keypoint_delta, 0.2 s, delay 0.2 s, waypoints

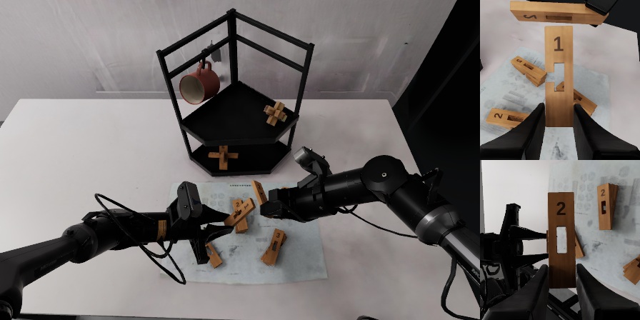R 59 508 227, -71 69 13, 70 70 11, 24. L -38 572 224, 87 45 21, 30 -13 -94, 24. Camera 715, -1 82 57, 100 1 0

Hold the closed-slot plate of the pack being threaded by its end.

R501498499506505500487488498 L505498503496503514503500489
